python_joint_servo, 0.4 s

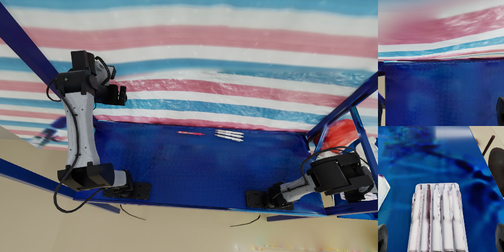R joints -74 93 25 37 17 10, 55 -692 54, -7 -87 -49, -100 8 0, 96. L joints 13 78 99 -84 7 12, 277 352 303, 47 -2 -88, -1 -100 1, 98. Camera -161 44 924, 48 2 -88, 7 -100 2
right.servo_j([-1.300, 1.618, 0.440, 0.642, 0.303, 0.177])
right.gripper.move(0.096)
left.servo_j([0.231, 1.354, 1.728, -1.468, 0.125, 0.206])
left.gripper.move(0.098)

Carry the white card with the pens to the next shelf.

right.servo_j([-1.294, 1.610, 0.427, 0.631, 0.310, 0.178])
